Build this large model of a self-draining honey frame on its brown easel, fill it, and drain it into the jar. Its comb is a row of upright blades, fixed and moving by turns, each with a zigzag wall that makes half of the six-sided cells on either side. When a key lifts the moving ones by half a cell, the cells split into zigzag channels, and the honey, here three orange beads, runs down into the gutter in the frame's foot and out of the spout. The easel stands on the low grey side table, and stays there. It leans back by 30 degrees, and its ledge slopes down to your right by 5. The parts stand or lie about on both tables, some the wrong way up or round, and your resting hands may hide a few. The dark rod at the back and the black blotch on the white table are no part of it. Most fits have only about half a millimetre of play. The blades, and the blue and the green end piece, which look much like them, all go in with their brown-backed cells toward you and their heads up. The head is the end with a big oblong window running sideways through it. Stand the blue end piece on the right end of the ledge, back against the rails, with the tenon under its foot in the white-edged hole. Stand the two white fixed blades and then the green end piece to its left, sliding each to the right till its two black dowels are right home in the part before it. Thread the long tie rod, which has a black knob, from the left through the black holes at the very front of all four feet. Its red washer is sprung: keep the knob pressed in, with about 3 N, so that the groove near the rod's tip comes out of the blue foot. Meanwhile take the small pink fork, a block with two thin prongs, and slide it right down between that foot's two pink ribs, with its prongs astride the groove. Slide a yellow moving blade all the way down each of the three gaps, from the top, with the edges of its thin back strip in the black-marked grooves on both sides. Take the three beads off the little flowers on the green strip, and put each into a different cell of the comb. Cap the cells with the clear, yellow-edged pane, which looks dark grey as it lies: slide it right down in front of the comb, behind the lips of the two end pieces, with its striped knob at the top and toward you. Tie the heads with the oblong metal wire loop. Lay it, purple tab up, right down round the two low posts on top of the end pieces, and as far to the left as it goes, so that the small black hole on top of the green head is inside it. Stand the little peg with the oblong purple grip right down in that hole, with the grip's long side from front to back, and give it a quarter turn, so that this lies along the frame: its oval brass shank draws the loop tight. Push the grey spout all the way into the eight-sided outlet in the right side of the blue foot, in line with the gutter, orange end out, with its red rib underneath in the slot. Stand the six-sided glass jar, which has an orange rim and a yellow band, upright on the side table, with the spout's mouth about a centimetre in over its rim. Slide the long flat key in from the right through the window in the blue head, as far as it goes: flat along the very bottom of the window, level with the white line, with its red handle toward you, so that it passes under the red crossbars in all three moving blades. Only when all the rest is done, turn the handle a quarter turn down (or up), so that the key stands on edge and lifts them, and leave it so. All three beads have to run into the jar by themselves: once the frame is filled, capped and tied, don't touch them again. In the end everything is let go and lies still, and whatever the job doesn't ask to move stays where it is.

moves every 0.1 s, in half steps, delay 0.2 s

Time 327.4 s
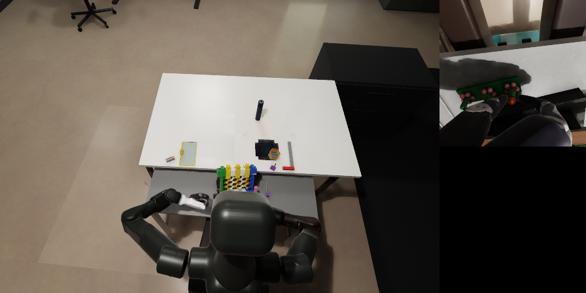C558 R533833351503597526402498520016e611783312 L492819362573519566555542428000e411771315

hold
hold
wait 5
R500500500500500500522
R500500500500500502522
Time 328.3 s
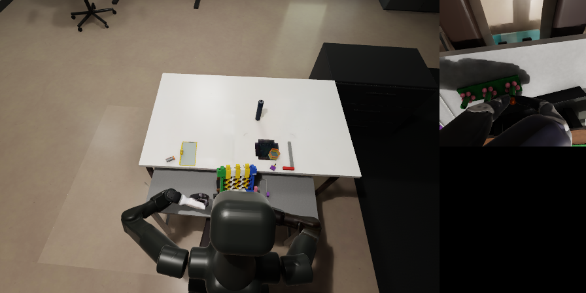C558 R534833351503596526402498521006e611783312 L492819362573519566555542428000e411771315

R500500500500500502511
hold
hold
hold
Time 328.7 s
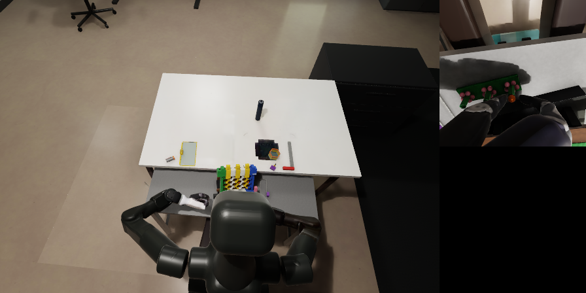C558 R533833351503596526402497521017e611783312 L492819362573519566555542428000e411771315

hold
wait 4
R500482496
R499464492
R505448490500502504500
